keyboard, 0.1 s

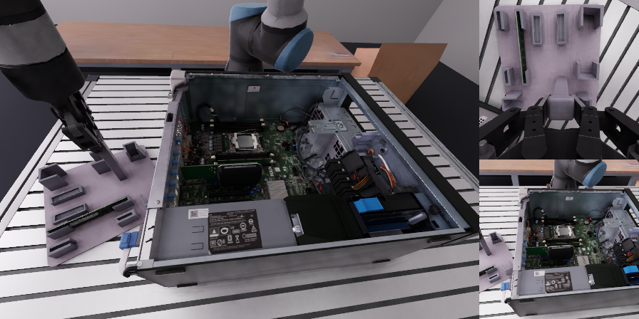R -249 278 256, 1 100 0, -53 0 85, 26. Camera 414, 6 78 63, 100 -7 0

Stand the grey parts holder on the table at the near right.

> a5 r4 w11 e1 x26
